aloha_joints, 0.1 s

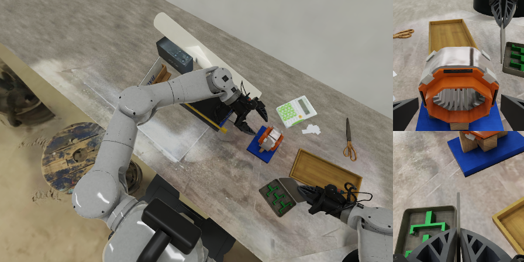R joints 48 -32 -88 -80 86 -7 66, 407 -318 94, 11 72 -69, 91 -36 -22, 3. L joints 2 -65 12 -57 -71 1 -58, 529 -58 133, -3 -88 -47, -100 4 -1, 84. Camera 119 -26 954, 28 20 -94, 57 -82 0
[0.037, -1.132, 0.216, -1.002, -1.240, 0.023, -1.018, 0.94, 0.845, -0.564, -1.529, -1.403, 1.495, -0.123, 1.154, 0.03]

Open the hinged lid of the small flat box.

[0.037, -1.132, 0.216, -1.002, -1.240, 0.023, -1.018, 0.94, 0.840, -0.566, -1.525, -1.399, 1.497, -0.123, 1.156, 0.29]
